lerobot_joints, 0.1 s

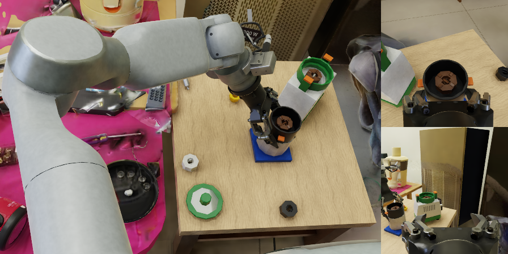R joints -94 68 103 116 26 -30 -76, 305 -464 262, 88 37 -29, 39 -92 2, 88. L joints 154 74 -99 -70 -53 10 50, 462 -151 68, -21 -61 -77, -94 34 -1, 76. Camera 3 205 869, 50 -16 -85, -9 -99 14
{"right_j1.pos": -94.3, "right_j2.pos": 67.9, "right_j3.pos": 102.6, "right_j4.pos": 116.1, "right_j5.pos": 26.3, "right_j6.pos": -29.7, "right_j7.pos": -76.3, "right_grip.pos": 91, "left_j1.pos": 154.1, "left_j2.pos": 74.1, "left_j3.pos": -98.8, "left_j4.pos": -69.8, "left_j5.pos": -53.3, "left_j6.pos": 9.5, "left_j7.pos": 50.1, "left_grip.pos": 78}

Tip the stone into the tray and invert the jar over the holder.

{"right_j1.pos": -98.6, "right_j2.pos": 58.2, "right_j3.pos": 101.4, "right_j4.pos": 116.4, "right_j5.pos": 28.2, "right_j6.pos": -31.5, "right_j7.pos": -76.5, "right_grip.pos": 49, "left_j1.pos": 154.1, "left_j2.pos": 74.1, "left_j3.pos": -98.8, "left_j4.pos": -69.8, "left_j5.pos": -53.3, "left_j6.pos": 9.5, "left_j7.pos": 50.1, "left_grip.pos": 97}
